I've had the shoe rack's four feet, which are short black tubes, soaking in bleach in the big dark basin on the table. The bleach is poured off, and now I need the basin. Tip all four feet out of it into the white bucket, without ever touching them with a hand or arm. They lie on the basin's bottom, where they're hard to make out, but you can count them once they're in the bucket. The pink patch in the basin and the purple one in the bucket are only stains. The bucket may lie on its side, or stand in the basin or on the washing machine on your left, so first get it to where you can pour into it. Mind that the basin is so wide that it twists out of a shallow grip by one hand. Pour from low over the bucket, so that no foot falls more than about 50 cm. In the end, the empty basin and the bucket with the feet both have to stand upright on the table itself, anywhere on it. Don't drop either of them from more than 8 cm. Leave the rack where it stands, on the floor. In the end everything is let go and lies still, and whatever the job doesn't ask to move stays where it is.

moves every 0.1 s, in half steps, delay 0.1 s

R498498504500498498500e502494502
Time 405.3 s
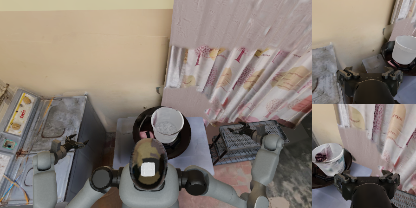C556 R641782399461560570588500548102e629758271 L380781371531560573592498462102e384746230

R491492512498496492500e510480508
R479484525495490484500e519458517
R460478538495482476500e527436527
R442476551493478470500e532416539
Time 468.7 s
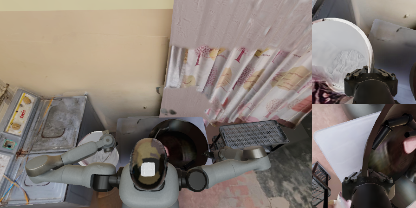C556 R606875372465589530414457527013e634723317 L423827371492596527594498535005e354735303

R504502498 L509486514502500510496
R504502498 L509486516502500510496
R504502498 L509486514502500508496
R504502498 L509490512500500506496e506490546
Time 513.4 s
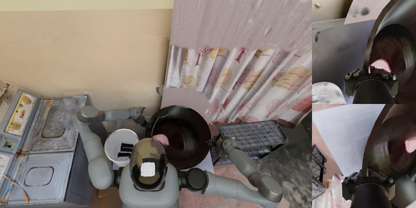C556 R604841385469586540411458520013e636729277 L496840412545589500585457470012e401717372

R501524484496500502490 L501526488
R501528484494500502490 L503530488496502502490
R501534480492500502490 L503534486494504502490
R501532480494502502490 L503534488494504502490
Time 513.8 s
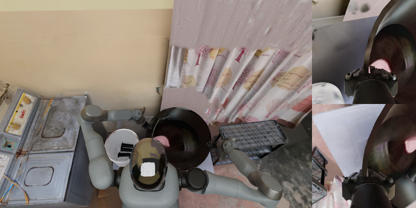C556 R605845383468587539411458521013e636729279 L498844411544590498585457470012e405718374

R501532480494502502490 L503534486e527506513
R501532478494502502490 L503534484496502502490e529504513
R499526482 L499526488
R497526482494500502490 L499526488496502502490
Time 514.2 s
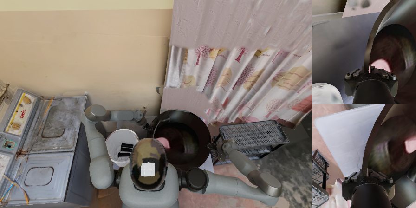C556 R607850380469587538412458523013e637728281 L499849410544590496585457470012e410720376

R497530482494500502490 L499532486494502502490
R497532480492500504490 L499534486494504502490
R497532478492500504490 L499534484494504502490
R497532480492502502490 L499534484494502502490e526510509
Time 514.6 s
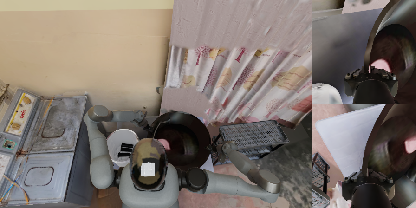C556 R607855379467588535412458524013e637728285 L500854409543590493585457471012e413723378

R497534478492502502490 L499534484492502502490e528510509
R497526482494500502490 L497526488494502502490
R497526484 L497526486
R495530484496500502490 L497530484496502502490
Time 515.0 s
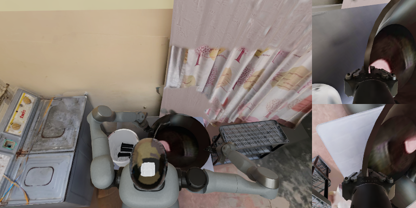C556 R607860377467588533413458525013e637728289 L500859408542590491586457472012e416725379

R495532480494500502490 L497534482494502502490
R497530482494500502490 L497532484
R495528484 L495528484
R495526484 L495526484496502502490
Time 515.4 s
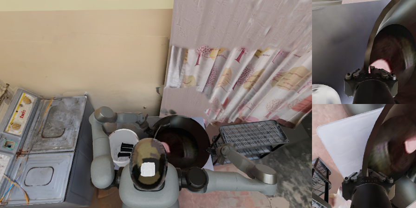C556 R607865375467589532413458526013e637728293 L500864406542590489586457473012e418729379

R495524482494500502490e500492532 L497524484
R497520484494500502490e500490534 L497524484
R498512490 L497518488
R498512492 L498516490
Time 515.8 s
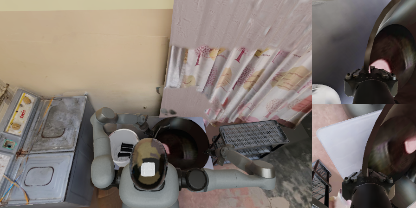C556 R607868374466589530413458527013e637728298 L500867405541590488586457473012e419731379

R496514490 L496516490
R495516488 L495518488
R495516486 L495518486
R495516486 L495518486
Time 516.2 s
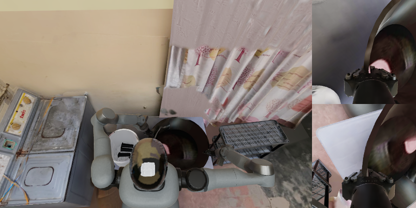C556 R607870374466589531413458527013e637728300 L500869405541590488586457473012e419732379

R495514488 L495516486
R495514488 L495516488
R495514488 L497516488
R495514486e497494524 L497516486
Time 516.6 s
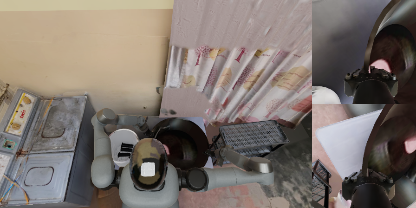C556 R607872373466589531413458527013e637727303 L500871404541590488586457473012e420734379

R495514486e497494526 L495516486496504502490
R496512490 L497516488
R496512492 L497516488
R496514490 L495516484
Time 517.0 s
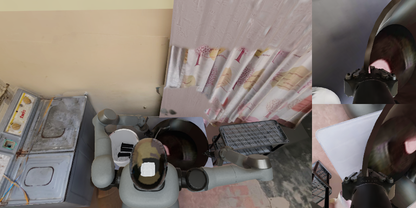C556 R607874373466589530413458527013e636727306 L500873404541590488586457473012e421735380

R496510490 L495514484
R498506490 L495510486
R498506490 L497508486
R498506490 L497508486
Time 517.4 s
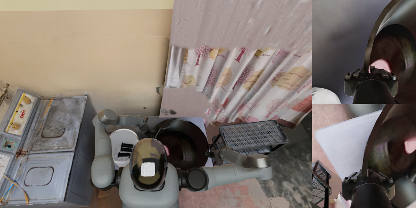C556 R607875373466589531414457527013e636727308 L500874404541590488586457473012e421736380

R498506490 L497508484
R498506490 L497508484
R498506490 L497508484
R498506490 L497508484
R498506490 L497508484
R498506490 L497508486
R497506488 L497506488
R497506488 L500502490
R497506488e498496510 L500502492
R497506488e498496510 L500502492
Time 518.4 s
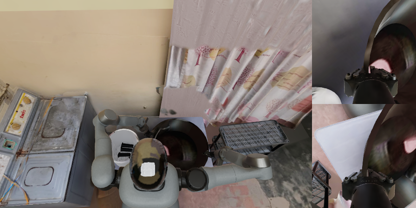C556 R607875373466589531414457527013e636727308 L499874404541590487586457473012e421736380

R497506488 L500502492
R497506488 L500502492
R497506488 L500502492
R497506488496500500527 L500502492498500500527
R497506488496500500527 L500502494498500500527
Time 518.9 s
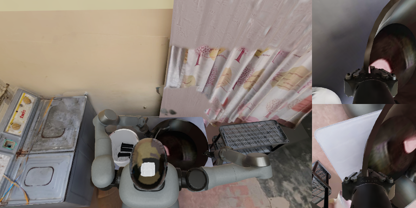C556 R607875373465589531414457527016e636727309 L499875403540591487586458473015e421736380

R499506488496500500522 L502500496500500498522
R502506490498502500506 L502498502502500498506
R502506490
R499506488 L498498504
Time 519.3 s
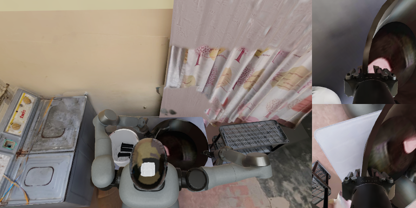C556 R606875373466589531414457527038e636726308 L500875402541590486586457472037e421736379

R499506488 L498498506
R511480485496500500509 L486470509500498500509
R525452483496500500509 L477444513500498500509
R534428490500504500506 L471420519502500500506
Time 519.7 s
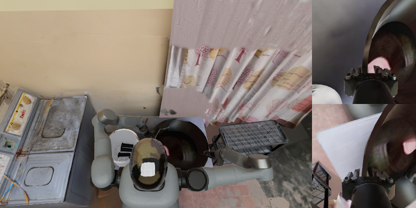C556 R609870371465589528413458526045e636728299 L497870403541590486586457473045e418732379

R530418493 L471414513
R524410501 L473410511
R522406505 L472410509504498500500
R516414503 L482416507512498499500e471416479
